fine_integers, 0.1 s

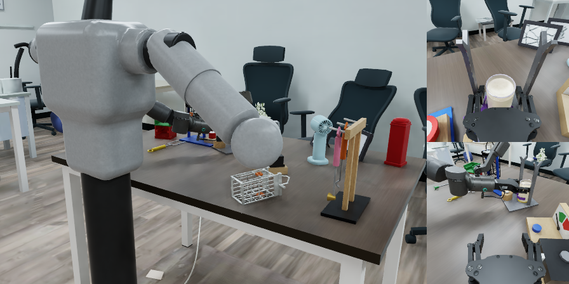R 386 -151 117, 63 71 -30, 74 -67 -3, 72. L 644 -15 75, 87 -43 -24, -45 -89 0, 59. Camera -606 -781 417, 79 56 -26, 58 -81 0
38575,-15072,11730,-20154,-8739,-14543,7174,64366,-1536,7467,22123,-5257,17320,5908

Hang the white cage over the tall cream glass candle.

38571,-15062,11732,-20162,-8732,-14545,7156,64209,-1552,7184,22246,-5284,17198,6515
